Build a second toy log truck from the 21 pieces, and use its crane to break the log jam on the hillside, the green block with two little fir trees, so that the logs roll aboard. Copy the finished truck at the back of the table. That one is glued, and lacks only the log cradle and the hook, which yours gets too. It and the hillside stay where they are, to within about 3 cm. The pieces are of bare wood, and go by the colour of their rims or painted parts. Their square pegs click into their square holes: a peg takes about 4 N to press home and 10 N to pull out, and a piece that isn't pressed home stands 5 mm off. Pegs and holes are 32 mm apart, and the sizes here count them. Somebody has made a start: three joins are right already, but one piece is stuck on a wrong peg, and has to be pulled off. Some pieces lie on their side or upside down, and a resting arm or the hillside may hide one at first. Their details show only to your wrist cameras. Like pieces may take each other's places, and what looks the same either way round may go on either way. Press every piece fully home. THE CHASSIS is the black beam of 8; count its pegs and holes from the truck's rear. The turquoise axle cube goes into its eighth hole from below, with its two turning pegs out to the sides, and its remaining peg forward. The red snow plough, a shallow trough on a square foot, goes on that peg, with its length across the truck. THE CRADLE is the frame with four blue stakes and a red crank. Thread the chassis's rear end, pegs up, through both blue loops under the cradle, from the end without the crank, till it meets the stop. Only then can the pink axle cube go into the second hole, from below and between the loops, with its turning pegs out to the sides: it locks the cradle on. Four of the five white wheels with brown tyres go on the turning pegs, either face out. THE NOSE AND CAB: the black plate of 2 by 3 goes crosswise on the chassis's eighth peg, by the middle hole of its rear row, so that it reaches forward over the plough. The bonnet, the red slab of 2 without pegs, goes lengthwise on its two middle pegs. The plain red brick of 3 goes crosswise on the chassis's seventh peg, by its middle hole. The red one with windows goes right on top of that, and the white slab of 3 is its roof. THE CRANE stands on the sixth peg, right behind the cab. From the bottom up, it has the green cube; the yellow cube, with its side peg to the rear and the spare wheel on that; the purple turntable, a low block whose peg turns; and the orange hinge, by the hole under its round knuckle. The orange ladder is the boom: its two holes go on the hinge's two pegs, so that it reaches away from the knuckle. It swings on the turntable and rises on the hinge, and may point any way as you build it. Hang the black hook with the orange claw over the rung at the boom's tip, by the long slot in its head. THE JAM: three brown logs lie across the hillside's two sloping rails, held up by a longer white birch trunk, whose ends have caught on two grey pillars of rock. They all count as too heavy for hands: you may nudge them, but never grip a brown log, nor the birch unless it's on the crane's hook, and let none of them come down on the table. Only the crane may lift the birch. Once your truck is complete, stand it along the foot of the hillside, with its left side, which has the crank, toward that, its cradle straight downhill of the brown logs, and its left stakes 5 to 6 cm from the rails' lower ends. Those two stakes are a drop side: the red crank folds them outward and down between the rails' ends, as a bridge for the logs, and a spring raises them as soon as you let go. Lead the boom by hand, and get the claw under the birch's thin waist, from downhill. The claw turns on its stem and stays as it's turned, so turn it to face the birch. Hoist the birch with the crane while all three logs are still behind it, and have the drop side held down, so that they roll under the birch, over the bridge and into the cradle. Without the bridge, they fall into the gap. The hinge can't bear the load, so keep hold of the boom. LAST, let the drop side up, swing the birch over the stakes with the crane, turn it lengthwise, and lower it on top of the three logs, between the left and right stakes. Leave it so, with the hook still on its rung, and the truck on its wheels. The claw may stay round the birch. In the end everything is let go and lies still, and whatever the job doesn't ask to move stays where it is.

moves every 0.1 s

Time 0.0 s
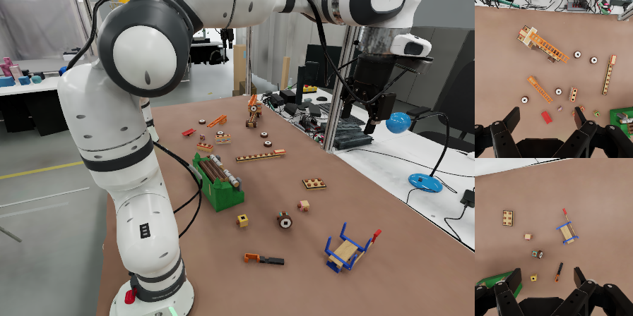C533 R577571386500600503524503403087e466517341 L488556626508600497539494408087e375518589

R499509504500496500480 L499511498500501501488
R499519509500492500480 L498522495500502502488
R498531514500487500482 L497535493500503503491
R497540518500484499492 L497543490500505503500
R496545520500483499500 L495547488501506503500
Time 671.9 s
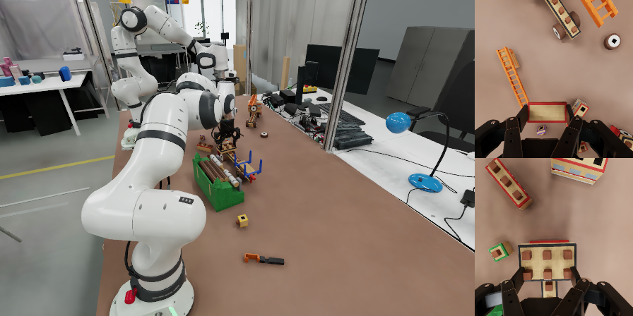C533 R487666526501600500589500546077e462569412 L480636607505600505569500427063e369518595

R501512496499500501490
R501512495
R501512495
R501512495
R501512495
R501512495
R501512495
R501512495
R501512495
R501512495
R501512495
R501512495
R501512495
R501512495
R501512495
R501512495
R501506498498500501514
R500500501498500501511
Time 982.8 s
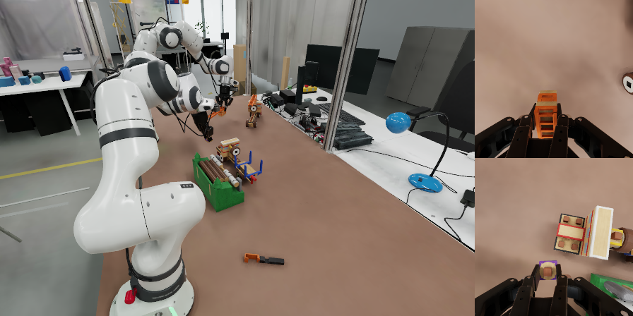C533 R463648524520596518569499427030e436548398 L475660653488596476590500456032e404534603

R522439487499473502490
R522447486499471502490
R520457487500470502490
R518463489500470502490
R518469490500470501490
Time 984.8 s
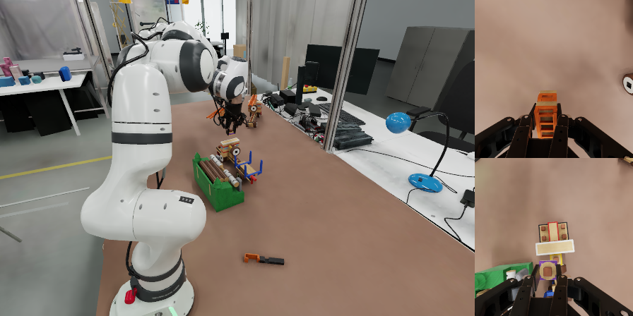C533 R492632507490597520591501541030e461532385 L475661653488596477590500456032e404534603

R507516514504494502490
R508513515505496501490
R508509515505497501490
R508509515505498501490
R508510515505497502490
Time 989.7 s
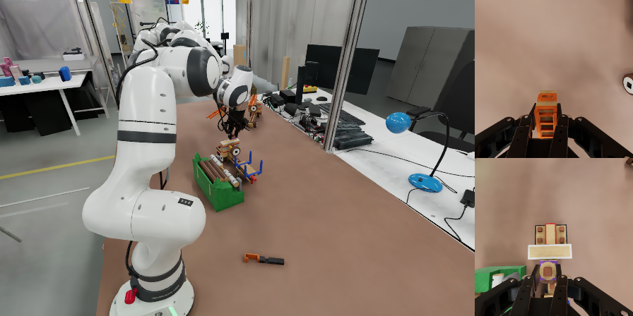C533 R494640510486596523588501548030e463536388 L475661653488596477590500456032e404534603

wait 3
R500505500
R500509500
R500511500
R500512500
R500511500
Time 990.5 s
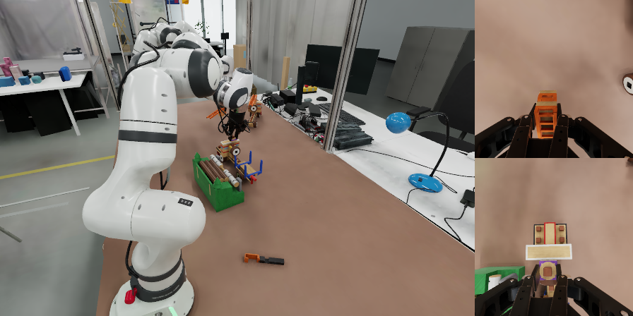C533 R495643510486596523588501548030e464537390 L475661653488596477590500456032e404534603

R500509499
R500507499
R500506499
R499505499
R499505498
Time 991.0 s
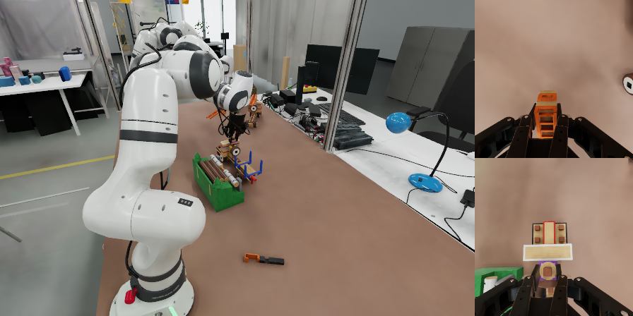C533 R495645510486596523588501548030e464538391 L475661653488596477590500456032e404534603

R499504498
R499504498
R499503498
R499502498
R499501498
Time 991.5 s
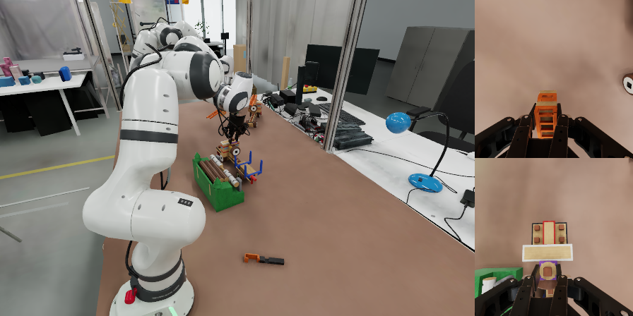C533 R495647511486596523588501548030e464538391 L475661653488596477590500456032e404534603

R499501498
R499501497
R500501497
R500501497
R500501497
R500501497
R499501497
R499501497
R499501497
R499501497
R499501497
R499501497
R499501497
R499501497
R500501496
R500501496
R500501496
R500501496
R500501496
R499501497
R499501497
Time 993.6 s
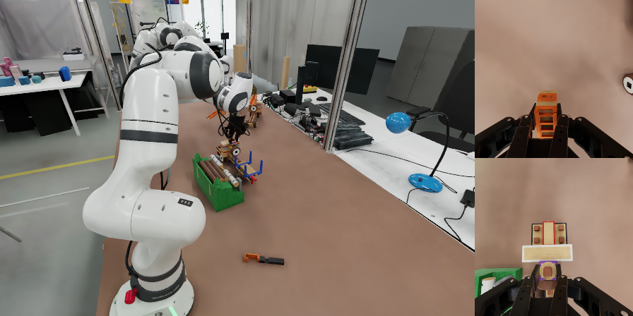C533 R495647510487596524588500548030e464538391 L475661653488596476590500456032e404534603

R499501498
R499501498
R499501498
R499501498
R499501498
R499501498
R499501498
R499501498
R499501498
R499501499
R498501498
R498501498
R498501498
R498501498
R498501499
R498501499
R498501499
R498501500
R498501500
R498501500
R498501500
R498501500
R498501500
R498501500
R498501500
R498501500
R498502500
R499502500
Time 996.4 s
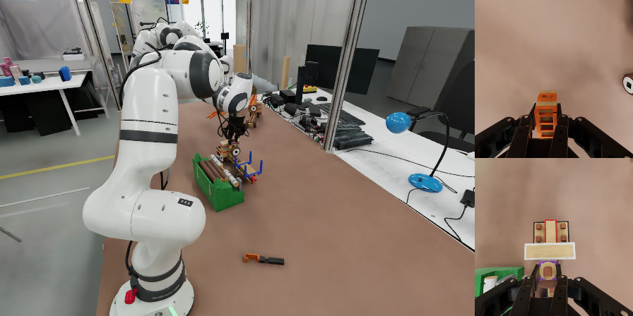C533 R494647509486596523588501548030e464538390 L475661653488596476590500456032e404534603

hold
R503497503
R503497503
R503497503
R503497503
R503497503
R503497503
R503497503
R503497503
R503497503
R503498503
R503498503
R502498503
R502499503
R502499503
R502500503
R502500503
R502500503
R502500503
R502500503
R501500502
R501501502
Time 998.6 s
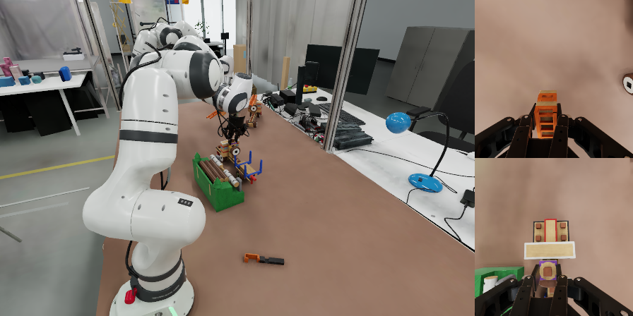C533 R494647509486596523588501548030e464538391 L475661653488596476590500456032e404534603

R501501501
R501502501
R500502501
R500502501
R500501501
hold
hold
hold
R500501502
R501502502
R501502502
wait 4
R500501500
R500502500
R500502500
hold
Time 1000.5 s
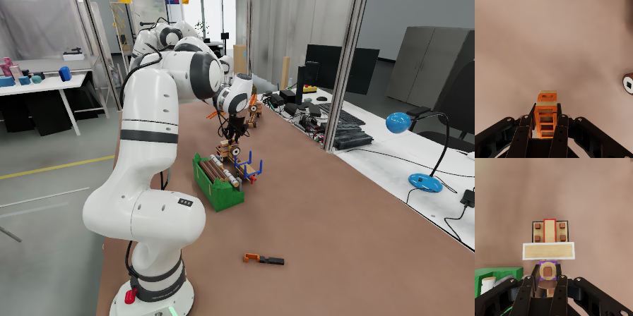C533 R494648510486596523588501548030e464538391 L475661653488596476590500456032e404534603

hold
hold
R500502500
R500503500
R500503500
R500502500
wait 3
R500502500
R500503500
R499503500
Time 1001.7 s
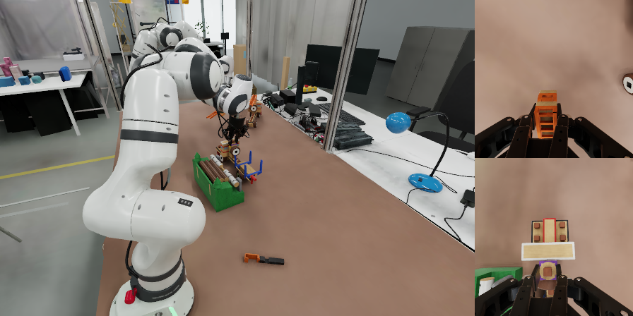C533 R494649510487596523588501548030e464539392 L475661653488596476590500456032e404534603

R499502500
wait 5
R500502499
R500502499
R500502499
R500502499
R500502499
R500502499
R500504498
R500507498
R500510498
R500512497
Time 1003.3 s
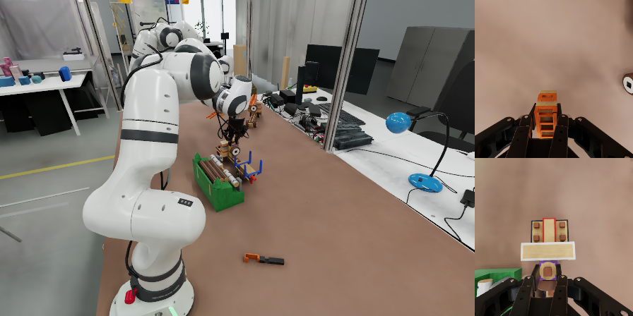C533 R494650510487596523588500548030e464539392 L475661653488596476590500456032e404534603

R500513497
R500513497
R500513496
R500513496
R500513496
R500513496
R500513496
R500513496
R500513496
R500513496
R500513496
R500513496
R500513495
R500513495
R500513495
R500513495
R500513495
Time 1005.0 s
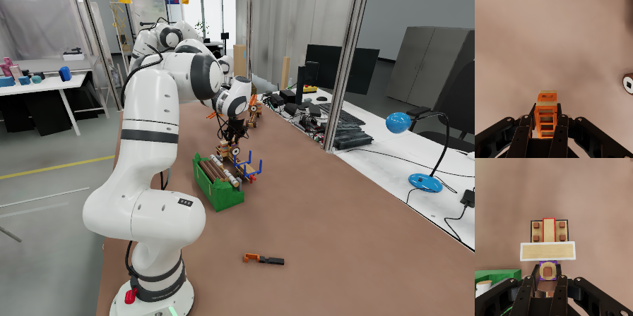C533 R494650511487596524588500548030e464539392 L475661653488596476590500456032e404534603

R500506498499499501534
R500500501499499501534
R500500501499499501534
R500498501499499501525
R501491501499499501516
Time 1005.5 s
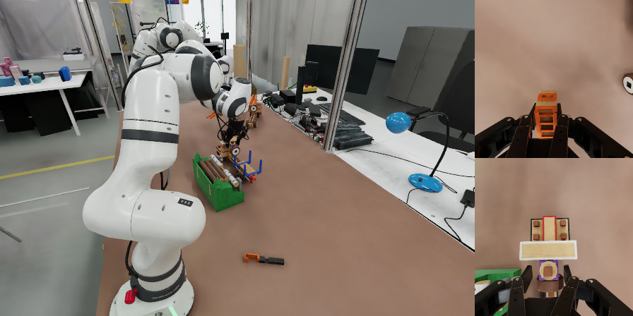C533 R494652510487596523588500548060e464540392 L475661653488596476590500456032e404534603

R502486501500499501507
R503480499
R503474496
R504465492
R503458489
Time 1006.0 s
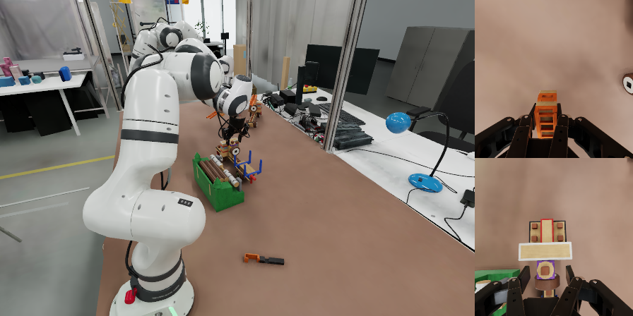C533 R495648511487596525588499548064e464539391 L475661653488596476590500456032e404534603

R503456486
R503457485497499501500
R502468486497499501500
R501478488497500501500
R500486489497500501500
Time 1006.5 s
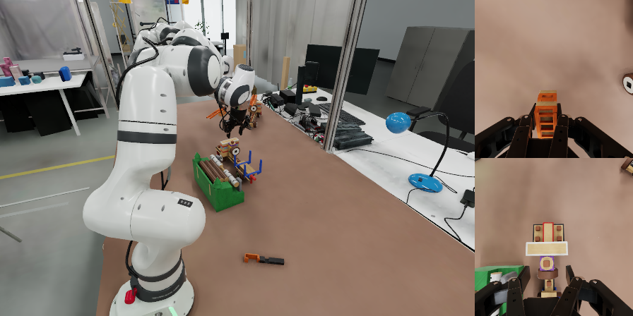C533 R496638510486596526587499549064e464535387 L475661653488596476590500456032e404534603

R500491490497500501500
R500492490497500501500
R500492490497500501500
R500492490497500501500
R500492490497500501500
R500491492
R500491495
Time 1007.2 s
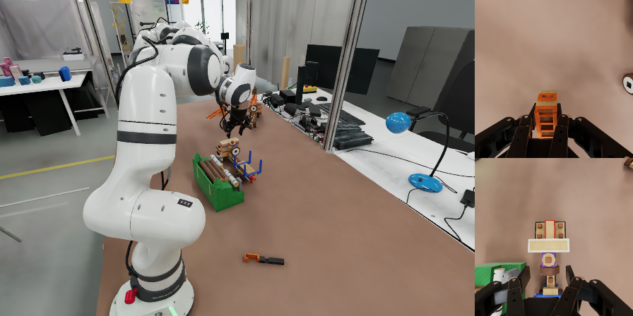C533 R496637508485596523587501549064e465534387 L475661653488596476590500456032e404534603

R499494497
R499497499
hold
hold
hold
R501500491498505500477 L502494491501498500490
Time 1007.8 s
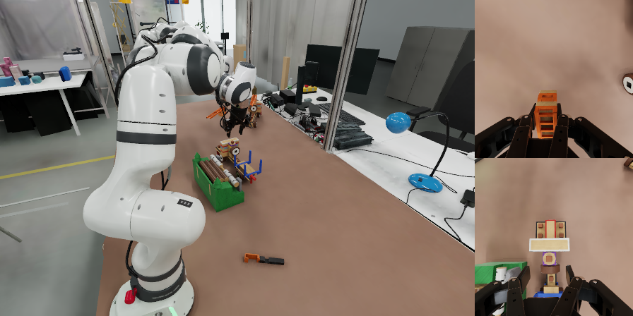C533 R496636507485596523587501549062e465534386 L475660653488596476590500456032e403534602

R503499482497508501477 L504487482502497500490
R505500471496512502479 L506481469503494500490
R506500463496514502489 L507477460504493501490
R505500458495516503500 L506476455505492501490
R502499467497512502500 L502483468505494501490
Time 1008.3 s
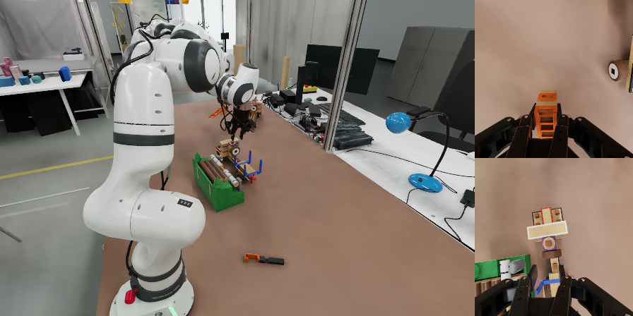C533 R500637498486597520593506535040e464531382 L478654641490597476592500462032e399529598

R501500467497512502500 L500485470506493501490
R501502466497513502500 L499487470506492501490
R503504462496515502500 L501486465507491501490
R502503471498511501500 L500489473506494501490
R502502470498512501500 L502488470506494501490
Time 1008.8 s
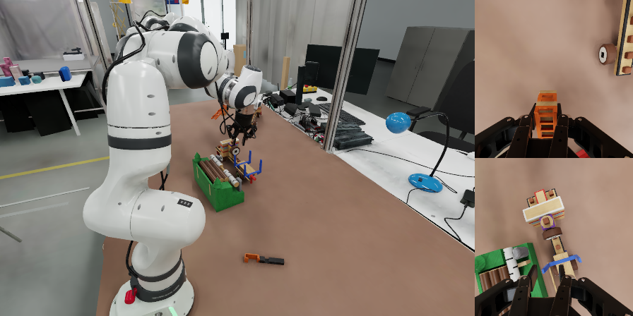C533 R502638487485598516597511520040e464527375 L480649628492597478595501469032e393525593

R503502469498513501500 L502488469506493501490
R505503465497515501500 L504487464506491501490
R503502474499512500500 L502490473506493501490
R503502473499512500500 L503490471506493500490
R504503471499513500500 L503489470506492500490
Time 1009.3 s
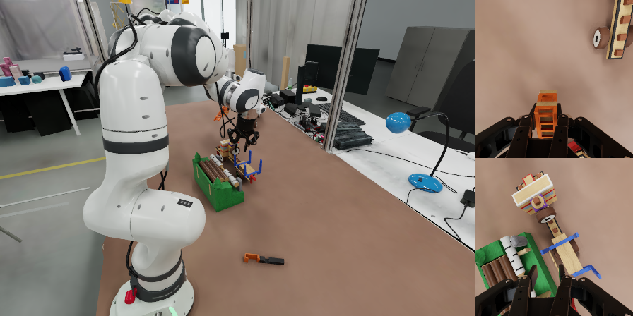C533 R503640476485598513599515504040e464524370 L482644614494598480597502477032e387522590

R505504466498515501500 L505488465506491500490
R504502474499512500500 L504491474506493500490
R505502473499512501500 L504491472505493500490
R506502472499514501500 L505491470505492499490
R507504467498516501500 L506490465505491499490
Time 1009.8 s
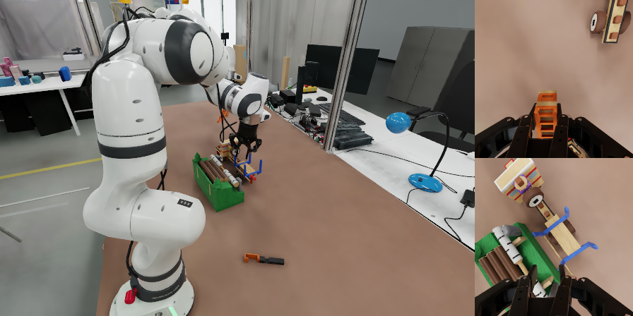C533 R505642465484598511598517487040e464521364 L484640601495598481599502485032e383520588

R507502475499512500500 L505492473505493499490
R507502473499512500500 L505492471505493499490
R507502472499513500500 L506492470505492499490
R508503468498516501500 L507491464505491499490
R507502475499512500500 L506493473505493499490
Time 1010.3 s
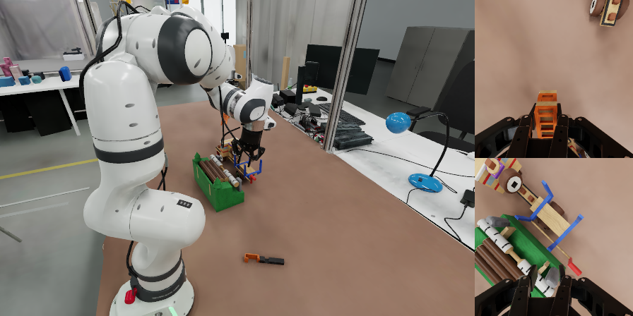C533 R508644453483598508594519470040e464520359 L486637586498598482600501493032e380519585

R507502474499513500500 L507493471505492499490
R507502473499514500500 L508493470504491499490
R508504468498515501500 L509492464504490498490
R507502476499512500500 L508494473504493499490
R508502474499512500500 L508495471504493498490
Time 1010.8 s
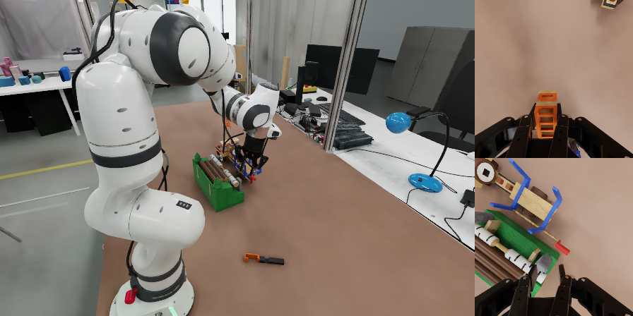C533 R510646442482598506587519455040e464518354 L488634573500598482600500502032e378519583

R508502473499514500500 L509495469504492498490
R509504468498516501500 L511494463503490498490
R507502476499512500500 L509495472503492499490
R508502475499512500500 L510495470503492499490
R508502473499514500500 L512494468503491498490
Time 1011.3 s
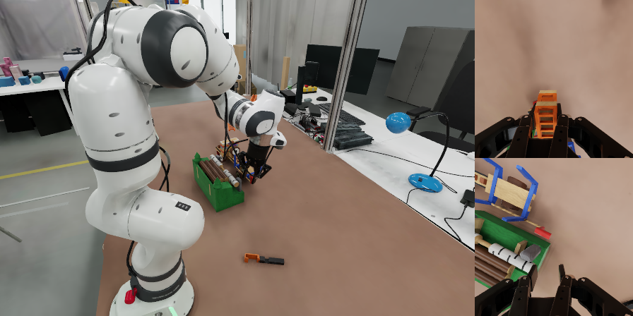C533 R512648433480598504580519443040e464517350 L489632561502598482600500509032e378518581

R509504469498516501500 L515493462502490498490
R508502476499512500500 L514494470502493498490
R508502475499512500500 L514495468502493498490
R508503473498514500500 L516496466502491498490
R509504469498516501500 L518496460501490498490
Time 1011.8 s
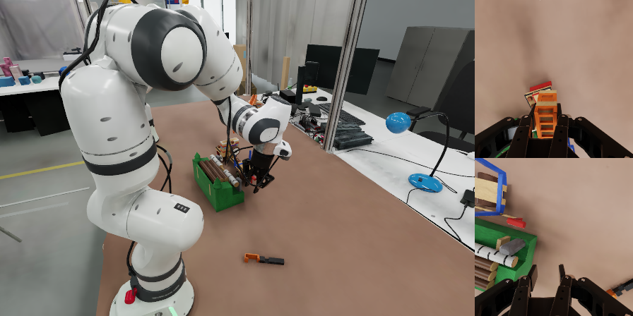C533 R514651421478598503568517428040e464517346 L490629546505598482598498519032e377518579

R508502476499512500500 L517498468502492499490
R508502474499512500500 L518500466501492499490
R508503473498514500500 L520502464501491499490
R509504469497516501500 L522502458501490499490
R508503476499512500500 L520503466501493499490
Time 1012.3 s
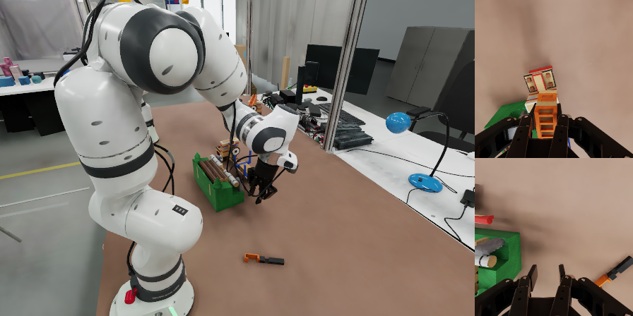C533 R516654411476597502556515419040e464516342 L492627534508598481596498527032e379519577

R509503475498513500500 L521504463501493499490
R509503473498514500500 L521504461500492499490
R510504469497516501500 L522504456500490499490
R508502476499512500500 L520504464500492499490
R509503475498513501500 L521505462500492500490
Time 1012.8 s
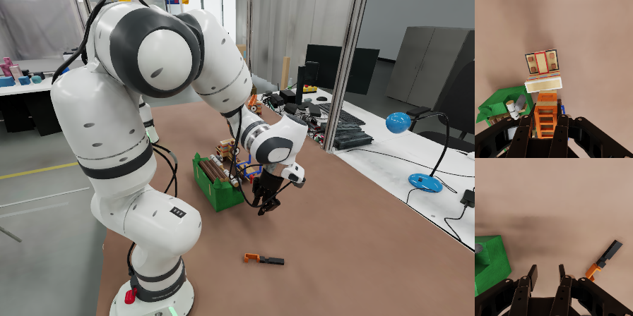C533 R519657399474596501541512409040e465516340 L494626519509597479594499535032e383520573

R509504473498514501500 L522506460499491500490
R510505468497516501500 L523507455499490500490
R508503475498512500500 L520507463500492499490
R509505472497514501500 L519510466500493499490
R510506468497516501500 L519512470500494499490
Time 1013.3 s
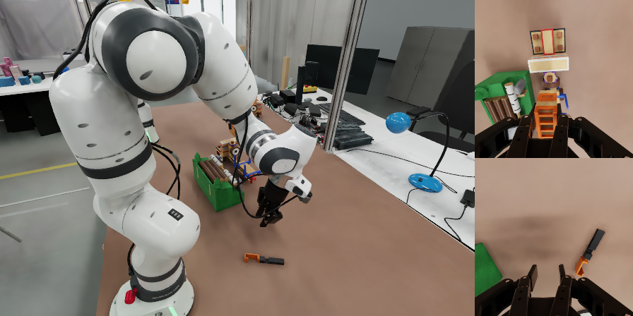C533 R521660388471596501525509404040e465516338 L497627506511597477590500543032e387523569

R511506468497516501500 L519511475500494499490
R512508465496516501500 L518511479500495499490
R512509467496516501500 L516509482501496499490
R511509470496515501500 L515508485501496500490
R511509474496512501500 L514507487501497499490
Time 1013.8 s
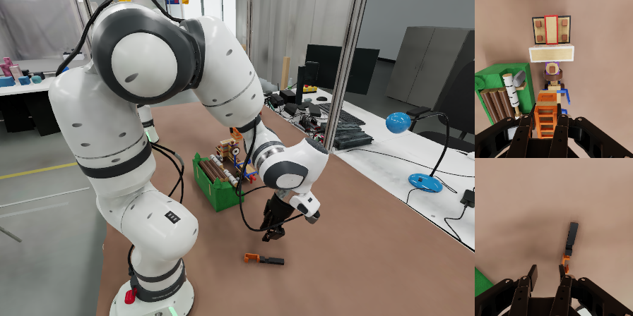C533 R523663376468595503506505400040e466516336 L498629500511596476589501546032e390524567

R511509478496510500500 L513507490
R511508482497509500500 L513506493
R510508485497508500500 L512506494
R510507487498507500500 L512505495
R510506489498506499500 L512505495
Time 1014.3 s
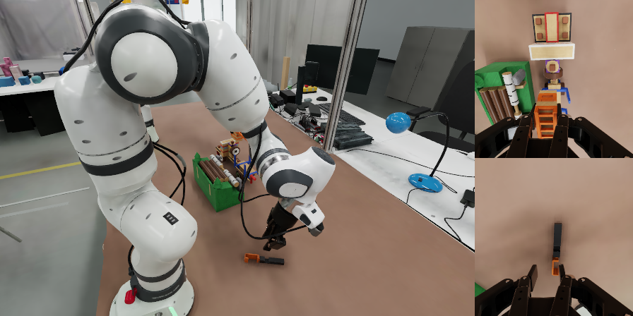C533 R524665370467594502498502400040e467517337 L499629499512596475589501546032e390525567

R510506491498505499500 L512506495
R511506491498505499500 L511506495
R511506491498505499500 L510506496
R511505493499505499500 L509505497
R511503496499504498500 L508504497
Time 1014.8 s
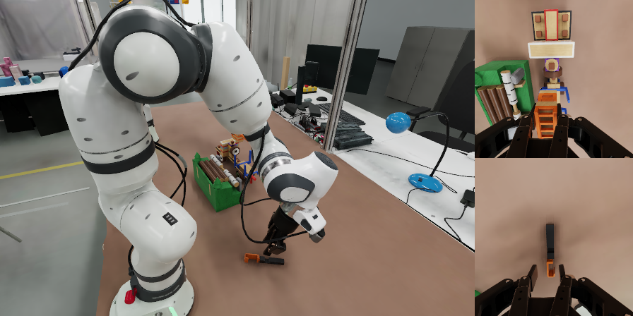C533 R524666367465594502494500400040e468517338 L499630499512596475588501547032e391525566

R511502499500503498500 L508503498
R511501500500502498500 L508503498
R511501500500502498500 L507504498
R511501500500502498500 L507504498
R511501500500502498500 L507504498
R511501500500502498500 L507504498
R511501500500502498500 L507504498
R511501500 L507504498
R509501501 L507504498
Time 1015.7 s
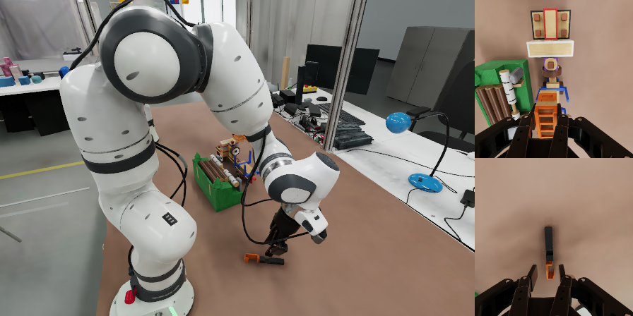C533 R525666366466594502493500400040e469517338 L500630498512596476588501547032e392525566

R506501501 L505503499
R503501502 L504502500
R501501502 L502500501
R500501502 L502499502
R500500502 L501499502
R500500502 L501499502
R500500502 L501500502
R500500502 L501500502
R500500502 L501500502
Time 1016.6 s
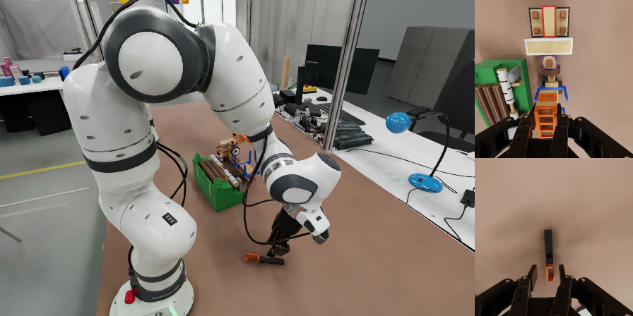C533 R527667366467594502492499400040e470517339 L501630497513596476588500548032e393526565

R500500502 L501500502
L501500502
L501500502
L496503509
L492506516
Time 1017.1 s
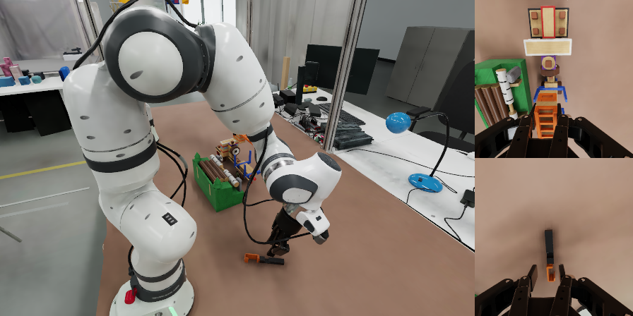C533 R527667366467594503491500400040e470517339 L502631498513596477588500548032e393526565

L487510522500502500490
L483512526
L481509526499504500490
L480505524498503500490
L480501520498503500490
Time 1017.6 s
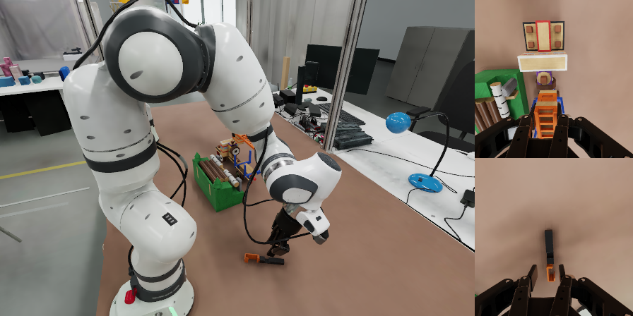C533 R527667366467594503491500400040e470517339 L500636505513597479588499547032e392525567

L481499516497503500490
L483498511497502500490
L484498510497502500490
L485498509497502500490
L486500508497502500490
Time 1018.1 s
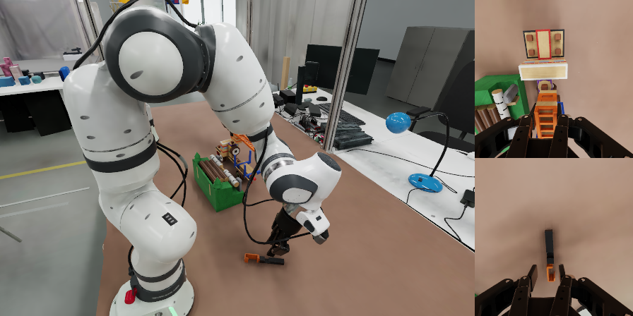C533 R527667366467594503492500400040e470517339 L498637508512597479589499546032e390524568

L487501506497501500490
L488501505
L489501504
L490500503497501500490
L490499503497502500490
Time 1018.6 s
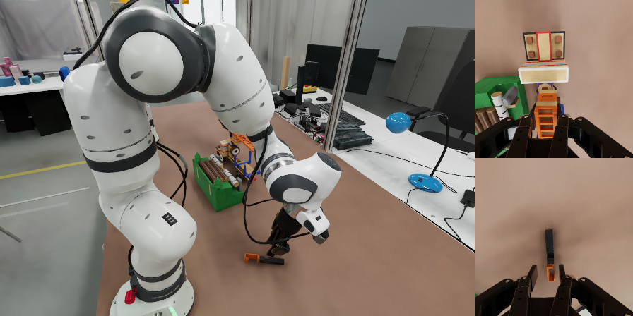C533 R527667366467594503492500400040e470517339 L497638509513597479589498546032e390524568

L490499503497502500490
L491498503497501500490
L491498503
L491497503
L491497503
L491497503
L491497503
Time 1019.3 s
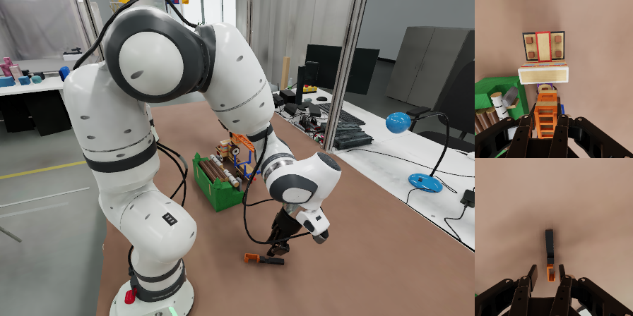C533 R527667366467594503492500400040e470517339 L497639509513597478589498546032e390524568

L491497503
L491497503
L493497502
L495497500
L497498499
